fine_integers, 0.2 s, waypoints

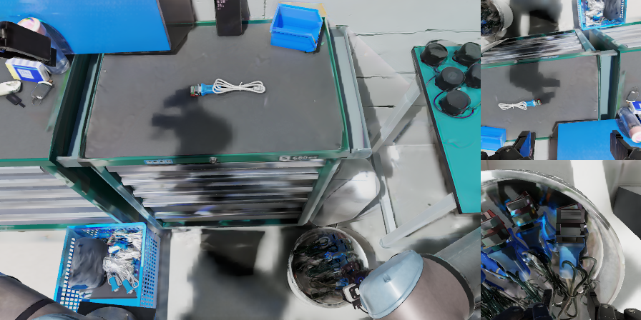R 218 -273 -503, 0 50 -87, -100 0 0, 42. L 374 353 417, 48 -2 -88, 3 100 -1, 88. Camera 77 13 751, 43 7 -90, 9 -100 -4
21819,-27342,-50286,-19295,19272,5191,4222,37378,35293,41665,417,26387,-233,8759

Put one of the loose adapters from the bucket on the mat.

21825,-26753,-51205,-19278,19279,5191,3246,37379,35295,41667,416,26387,-232,8760
